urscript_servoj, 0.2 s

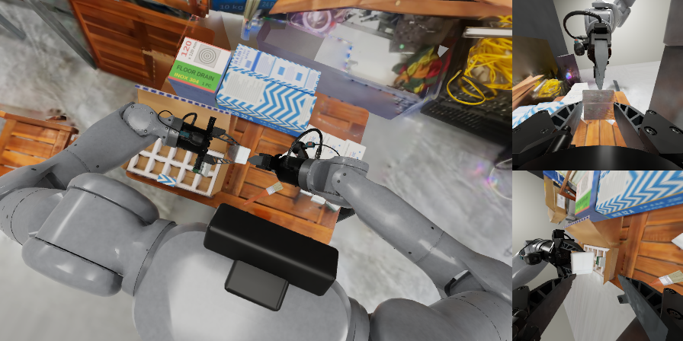R joints -54 -44 9 -111 119 25 -19, 248 78 219, 0 78 -63, 17 -62 -77, 68. L joints 105 -38 -70 -87 -27 -34 -61, 252 146 207, 14 -95 -27, -99 -10 -14, 43. Camera 71 18 1021, 19 7 -98, 38 -92 1
servoj([-0.9398, -0.7598, 0.1552, -1.9369, 2.0709, 0.4322, -0.3297]) # right
rq_move(46) # right
servoj([1.8393, -0.6548, -1.2222, -1.5212, -0.4771, -0.5903, -1.0567]) # left
rq_move(123) # left

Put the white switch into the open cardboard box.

servoj([-0.9370, -0.7596, 0.1588, -1.9357, 2.0723, 0.4285, -0.3332]) # right
servoj([1.8626, -0.6314, -1.2331, -1.5259, -0.4546, -0.5639, -1.0396]) # left
rq_move(255) # left
